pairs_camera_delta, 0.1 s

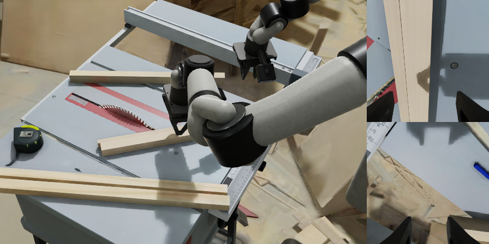R 177 -128 1262, -7 64 77, -98 11 -18, 30. L -16 4 1176, -13 69 71, 26 71 -65, 52. Camera 931, 1 -68 -73

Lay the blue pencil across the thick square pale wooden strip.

R: position x=-19 y=+1 z=+1 rotation rx=+1.1 ry=-4.7 rz=-5.1 grip=+1 | L: position x=-9 y=+4 z=-39 rotation rx=+0.1 ry=-1.1 rz=-2.6 grip=-1
